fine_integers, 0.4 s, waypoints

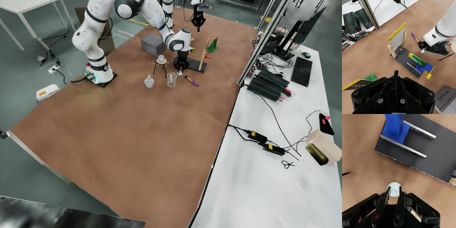R 493 -138 18, 0 1 -100, 85 53 0, 30. L 494 149 254, 32 -29 -90, -68 -74 -1, 0. Camera 860 -1147 876, -22 54 -81, 89 46 7
49319,-13816,1828,-15188,-27400,-108,3004,49433,14928,25445,27235,-10602,6170,0

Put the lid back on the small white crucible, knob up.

49277,-13930,2345,-15185,-27390,-42,0,49448,14922,25441,27233,-10616,6167,40
